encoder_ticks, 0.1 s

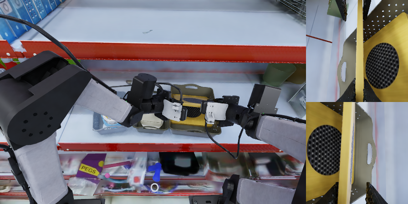R joints -21 67 23 5 -40 -99, 313 -235 106, 79 38 -48, 55 -9 83, 29. L joints -38 106 46 36 25 74, 326 -125 102, 38 -85 -36, -55 11 -83, 7. Camera -82 -1 548, 68 -4 -73, -3 -100 2
1813,2808,2310,2106,1594,925,29,1610,3255,2577,2457,2332,2885,7

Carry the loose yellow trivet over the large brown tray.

1854,2856,2346,2101,1642,950,48,1608,3258,2579,2457,2313,2868,0
